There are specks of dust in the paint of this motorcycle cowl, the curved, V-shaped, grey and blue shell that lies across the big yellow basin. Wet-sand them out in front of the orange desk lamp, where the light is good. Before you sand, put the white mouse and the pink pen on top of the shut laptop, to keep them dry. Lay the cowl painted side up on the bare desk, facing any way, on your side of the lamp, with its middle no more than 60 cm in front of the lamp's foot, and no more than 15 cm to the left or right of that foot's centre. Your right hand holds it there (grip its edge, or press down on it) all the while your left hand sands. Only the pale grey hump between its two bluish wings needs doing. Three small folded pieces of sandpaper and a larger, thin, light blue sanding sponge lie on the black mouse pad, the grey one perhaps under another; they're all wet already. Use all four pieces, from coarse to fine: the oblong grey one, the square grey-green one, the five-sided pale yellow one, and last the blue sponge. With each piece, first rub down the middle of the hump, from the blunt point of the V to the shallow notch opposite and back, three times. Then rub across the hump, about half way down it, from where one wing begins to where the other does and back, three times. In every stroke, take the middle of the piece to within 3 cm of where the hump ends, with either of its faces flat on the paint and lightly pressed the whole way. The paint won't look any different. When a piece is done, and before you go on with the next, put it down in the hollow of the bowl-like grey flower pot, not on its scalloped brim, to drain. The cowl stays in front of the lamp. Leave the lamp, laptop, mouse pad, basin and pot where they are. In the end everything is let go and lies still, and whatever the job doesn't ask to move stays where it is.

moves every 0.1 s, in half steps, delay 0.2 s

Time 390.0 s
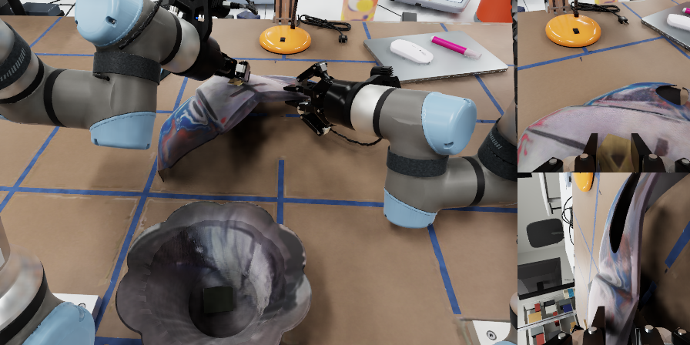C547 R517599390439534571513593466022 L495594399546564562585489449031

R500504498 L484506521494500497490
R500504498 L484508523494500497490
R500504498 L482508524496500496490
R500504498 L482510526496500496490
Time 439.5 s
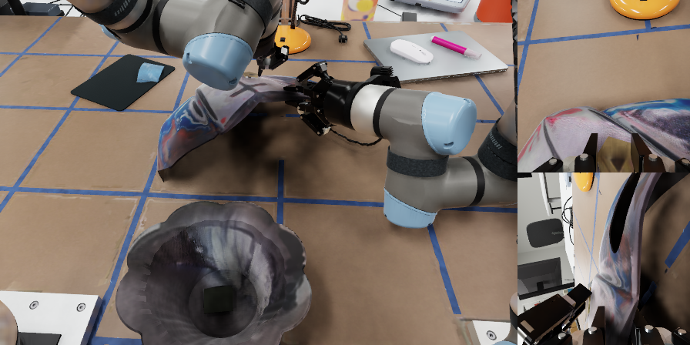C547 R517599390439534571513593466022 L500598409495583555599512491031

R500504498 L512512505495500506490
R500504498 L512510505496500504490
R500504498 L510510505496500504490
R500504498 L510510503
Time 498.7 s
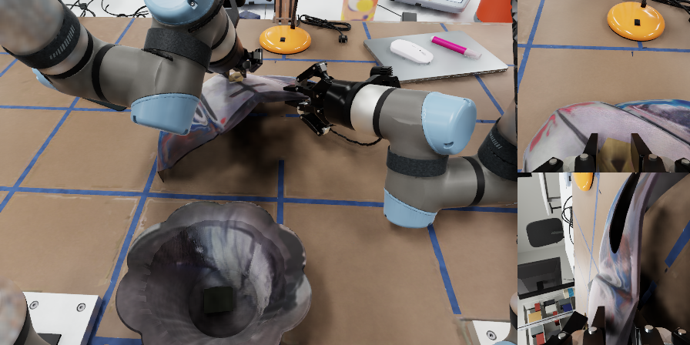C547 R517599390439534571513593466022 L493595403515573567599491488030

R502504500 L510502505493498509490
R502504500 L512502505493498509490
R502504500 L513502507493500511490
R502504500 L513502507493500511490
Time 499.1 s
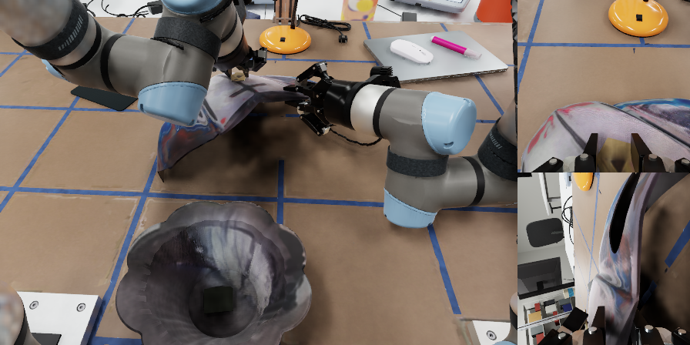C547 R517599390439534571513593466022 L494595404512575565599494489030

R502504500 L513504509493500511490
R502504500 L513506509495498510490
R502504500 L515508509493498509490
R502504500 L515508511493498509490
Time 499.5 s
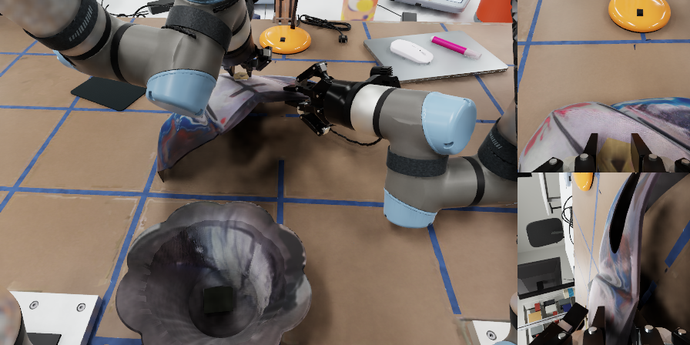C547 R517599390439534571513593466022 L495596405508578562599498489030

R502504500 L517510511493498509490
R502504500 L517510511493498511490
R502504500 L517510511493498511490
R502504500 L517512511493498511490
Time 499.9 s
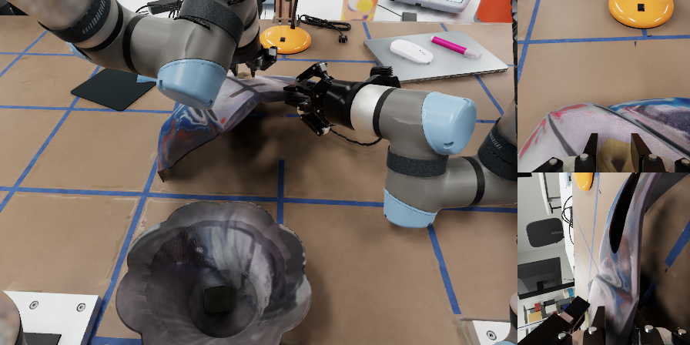C547 R517599390439534571513593466022 L497597406505580560599502490030

R502504500 L517510511491500509490
R502504500 L517510509491500509490
R502504500 L513510507493500507490
R502504500 L512508505495500506490
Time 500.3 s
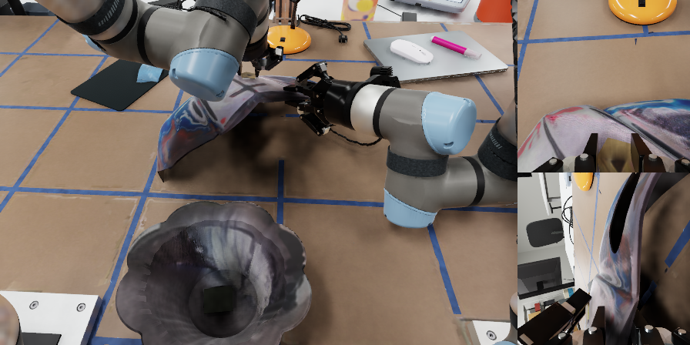C547 R517599390439534571513593466022 L499597408501581558599506491030

R502504500 L510508505495498506490
R502504500 L510508505495498506490
R502504500 L510508505495498506490
R502504498 L510508505494500504490
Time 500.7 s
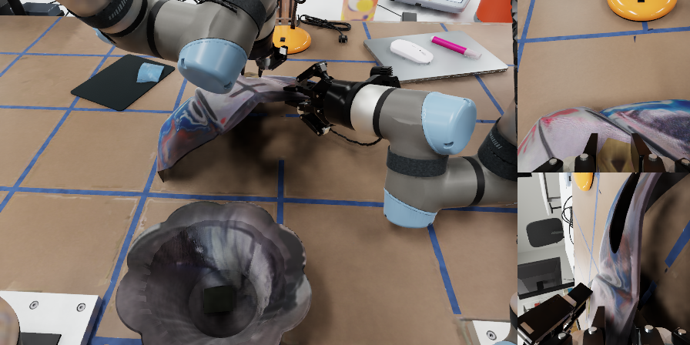C547 R517599390439534571513593466022 L500598409498583556599508491030

R502504500 L508508505496500504490
R502504500 L508508503496500504490
R502504500 L506506501
R502504500 L506506501
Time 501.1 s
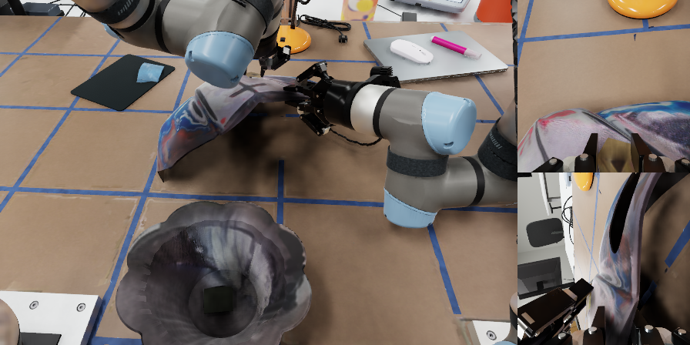C547 R517599390439534571513593466022 L501599409496584554599510491030

R502504500 L506506501496500502490
R502504498 L506506503
R502504500 L506506503496500504490
R502504500 L506506503
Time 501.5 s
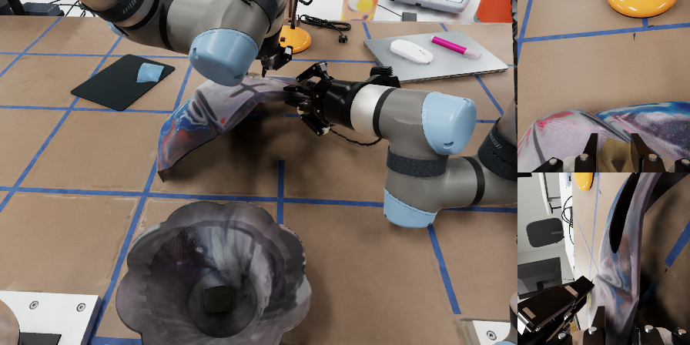C547 R517599390439534571513593466022 L502599410495584554599511492030

R502504500 L506506503
R502504500 L506506503496500504490
R502504500 L506506503
R502504500 L506506503
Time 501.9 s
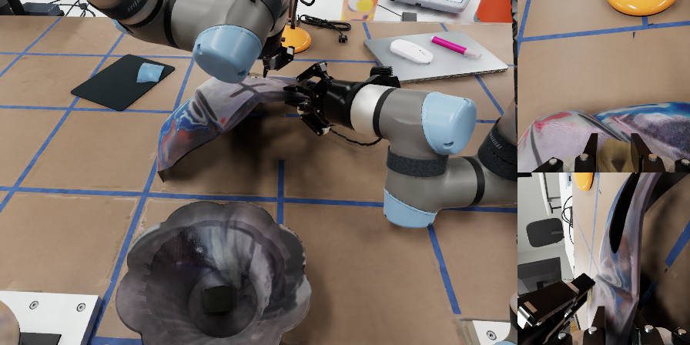C547 R517599390439534571513593466022 L503599410494585553599512491030

R502504498 L506506501
R502504498 L504504502
R502504498 L502504500
R502504500
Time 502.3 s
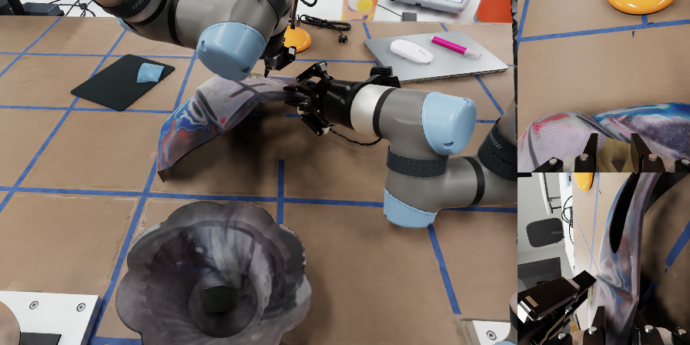C547 R517599390439534571513593466022 L503600411493585552599513491030

R502504500
R502504500
R502504500
R502504500
R502504500
R502504500
R502504498
R502504500
R502504500 L498502496498500502490
R502504500 L496500494498500504490
R502504500 L489498489500500502490
R502504500 L485494485504500498490
R502504498 L483492483504502496490
R502504500 L478492482507502493490
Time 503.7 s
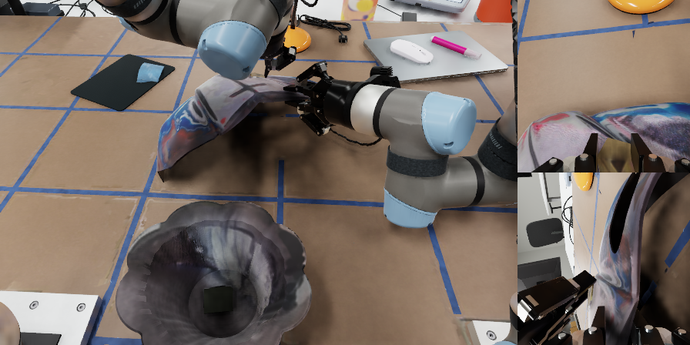C547 R517599390439534571513593466022 L503600411492585552599514492030

R502504500 L476492482507502491490
R502504500 L479494484507502491490
R502504500 L479494484507502489490
R502504500 L479494484509502487490
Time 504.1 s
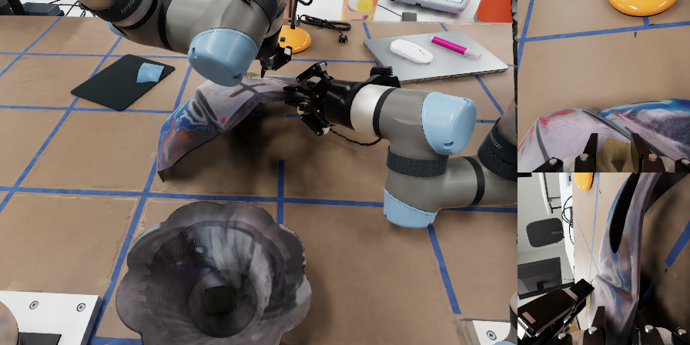C547 R517599390439534571513593466022 L501598409495584554599512491030

R502504498 L481494486507502489490
R502504498 L479494486509502489490
R502504498 L479494484509502489490
R502504500 L481496486507502489490
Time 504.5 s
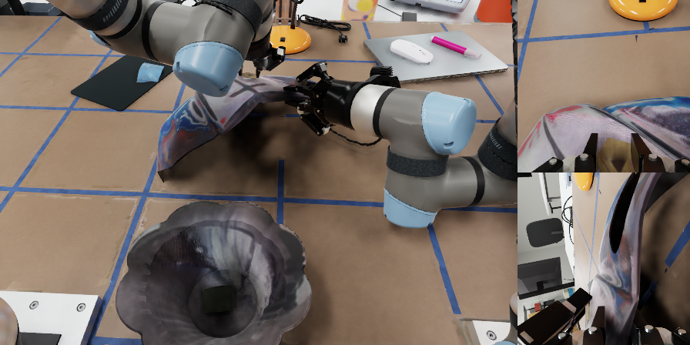C547 R517599390439534571513593466022 L499597407499582557599507491030

R502504500 L481496486509502489490
R502504500 L481496486509504487490
R502504500 L479496484511504487490
R502504500 L479496484511504485490
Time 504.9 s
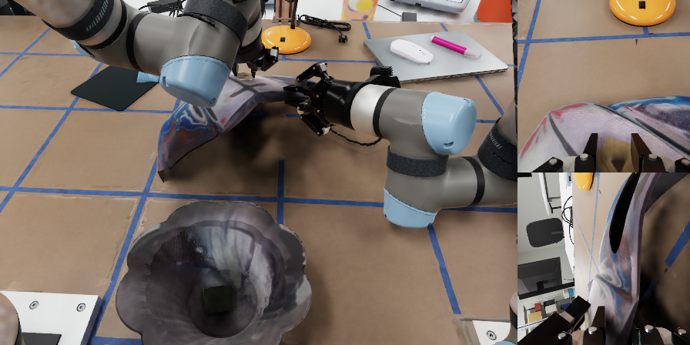C547 R517599390439534571513593466022 L497596406504580560599503490030

R502504500 L479496484511502485490
R502504500 L481498486511502485490
R502504498 L481498486511502485490
R502504498 L483498485511502485490
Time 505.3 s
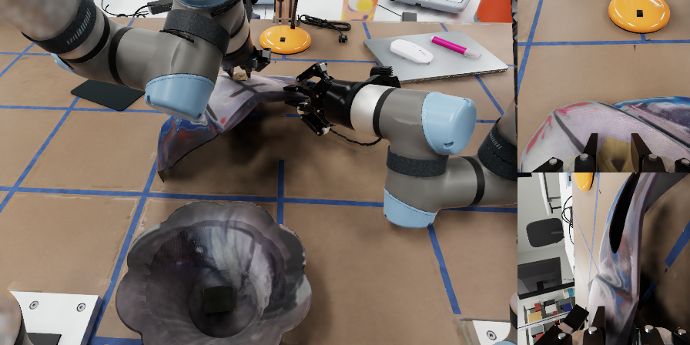C547 R517599390439534571513593466022 L494596404510576564599497489030

R502504498 L483500485511502485490
R502504500 L483500487511504485490
R502504500 L481500488511504485490
R502504500 L481502488511504485490
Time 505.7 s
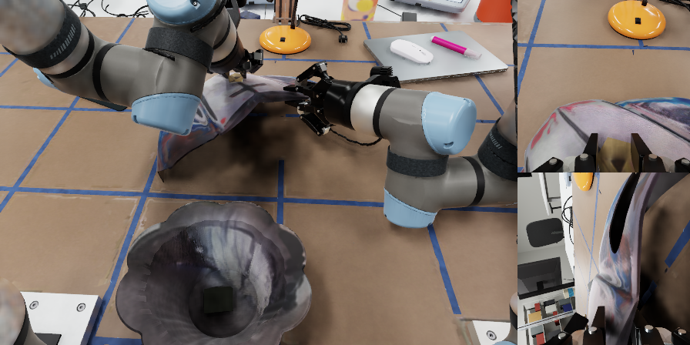C547 R517599390439534571513593466022 L492595402515572567599491488030

R502504500 L481502488511502485490
R502504500 L481504486511502485490
R502504500 L481504486509502485490
R502504500 L479506484509502485490
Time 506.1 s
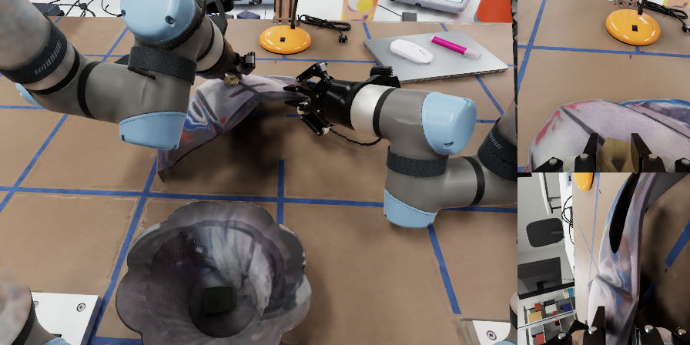C547 R517599390439534571513593466022 L490595401520568570598486486030

R502504500 L477508484507502487490
R502504500 L474510482507502487490
R502504498 L474510482507502489490
R502504500 L472510480507502489490
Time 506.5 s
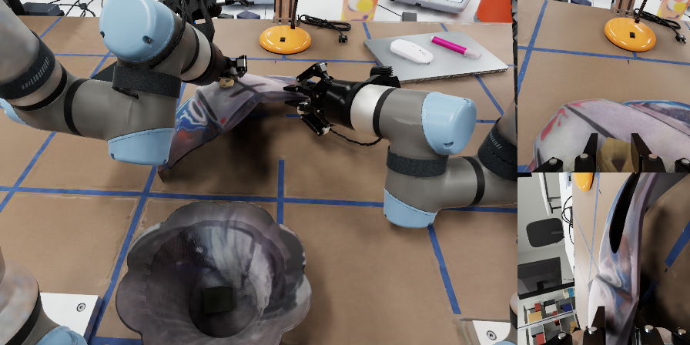C547 R517599390439534571513593466022 L488595400525563573597480484030

R502504500 L477508484505502494490
R502504500 L477508484503502494490
R502504500 L479508484
R502504498 L479508484502500496490
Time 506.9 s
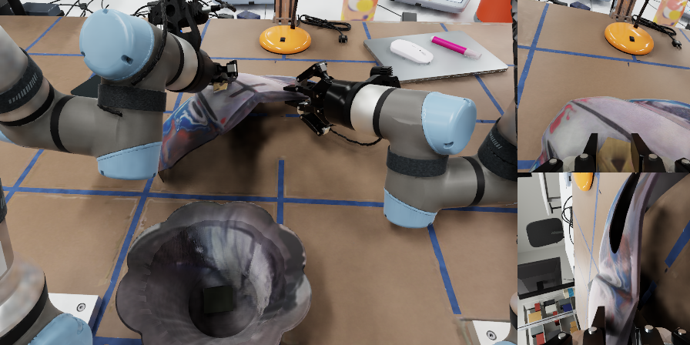C547 R517599390439534571513593466022 L485596398528560575596476483031

R502504498 L479508484
R502504500 L481508486502500496490
R502504500 L481508488
R502504500 L483508487
